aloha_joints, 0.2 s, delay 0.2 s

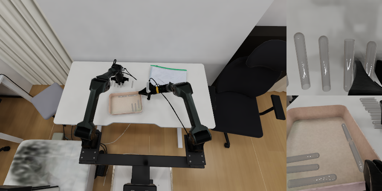R joints 17 162 -97 -84 -65 29, 392 35 54, -2 94 -35, 100 1 -1, 4. L joints -13 156 -121 3 54 -13, 498 207 13, 3 1 -100, -2 -100 -1, 20. Camera -187 -24 1106, 47 3 -88, 4 -100 -1
[-0.227, 2.729, -2.118, 0.054, 0.937, -0.222, 0.20, 0.302, 2.834, -1.687, -1.474, -1.135, 0.500, 0.04]

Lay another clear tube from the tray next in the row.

[-0.236, 2.656, -2.069, 0.054, 0.956, -0.232, 0.19, 0.304, 2.836, -1.680, -1.480, -1.111, 0.501, 0.03]
